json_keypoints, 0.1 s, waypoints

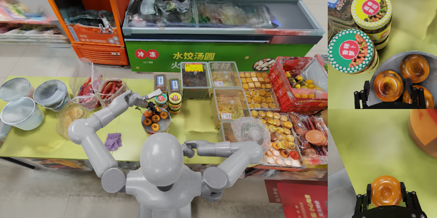R 269 3 39, 22 53 -82, 93 -38 0, 52. L 537 84 213, 28 -49 -82, -87 -50 0, 70. Camera -121 -10 1284, 52 3 -85, 4 -100 -1
{"right": {"points": [243.3, -60.3, 137.1, 235.7, 16.8, 38.6, 302.7, -10.6, 38.6]}, "left": {"points": [502.9, 143.1, 311.3, 497.8, 61.4, 212.8, 575.6, 106.3, 212.4]}}

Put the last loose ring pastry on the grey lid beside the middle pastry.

{"right": {"points": [243.1, -60.5, 136.5, 254.3, 9.0, 38.1, 283.4, -2.9, 38.0]}, "left": {"points": [503.3, 141.2, 320.1, 497.6, 59.1, 221.8, 576.1, 104.1, 221.3]}}
